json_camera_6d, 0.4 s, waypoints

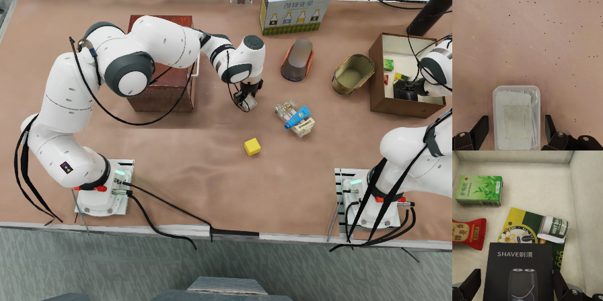R 797 -271 1193, 6 -14 99, 99 14 -4, 88. L 93 -228 1209, 0 34 94, 79 -57 21, 71. Camera 1080, 0 -34 -94
{"right": {"position": [0.797, -0.271, 1.193], "rotation": [0.134, -0.980, -0.148, 0.989, 0.142, -0.045], "gripper": 0.088}, "left": {"position": [0.093, -0.228, 1.209], "rotation": [-0.607, -0.747, 0.272, 0.794, -0.570, 0.210], "gripper": 0.071}}

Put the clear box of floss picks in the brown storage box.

{"right": {"position": [0.781, -0.310, 1.078], "rotation": [0.095, -0.995, 0.021, 0.994, 0.093, -0.053], "gripper": 0.088}, "left": {"position": [0.082, -0.256, 1.142], "rotation": [-0.608, -0.746, 0.272, 0.794, -0.570, 0.210], "gripper": 0.071}}
